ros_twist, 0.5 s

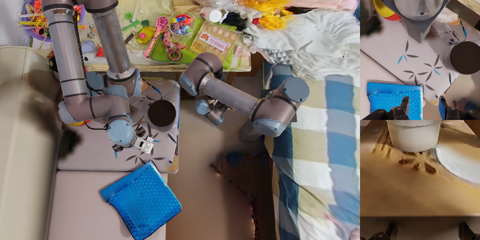R 255 -80 190, 63 -1 -77, -2 -100 0, 88. L -216 247 822, 8 4 -100, 59 -81 1, 48. Camera -435 43 2004, 26 1 -97, 2 -100 0

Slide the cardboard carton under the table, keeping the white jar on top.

right_twist: {linear: {x: 0.021, y: 0.004, z: -0.001}, angular: {x: -0.01, y: -0.01, z: -0.01}}
right_gripper: {position: 0.088}
left_twist: {linear: {x: 0.000, y: 0.000, z: 0.000}, angular: {x: 0.00, y: 0.00, z: 0.00}}
left_gripper: {position: 0.049}
